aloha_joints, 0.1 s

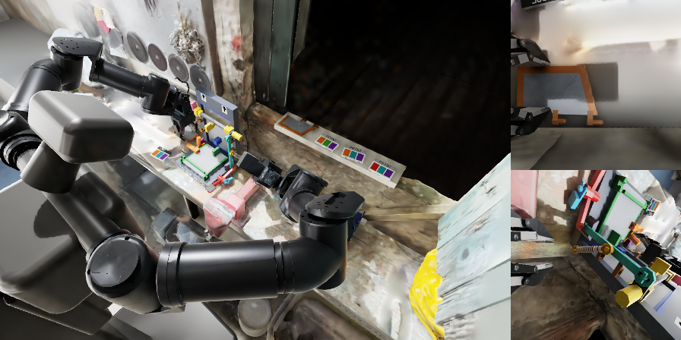R joints 84 -133 -50 -100 -39 -11 3, 492 -56 84, 36 78 -51, 83 -1 56, 29. L joints 83 129 57 -95 -155 -36 51, 487 323 10, 4 0 -100, 100 1 4, 57. Camera 12 -461 824, 48 41 -77, 65 -76 0
[1.456, 2.244, 0.998, -1.651, -2.708, -0.635, 0.890, 0.53, 1.473, -2.321, -0.876, -1.752, -0.674, -0.198, 0.044, 0.27]

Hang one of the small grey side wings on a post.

[1.429, 2.216, 0.992, -1.703, -2.714, -0.656, 0.900, 0.39, 1.473, -2.321, -0.876, -1.752, -0.674, -0.198, 0.044, 0.28]
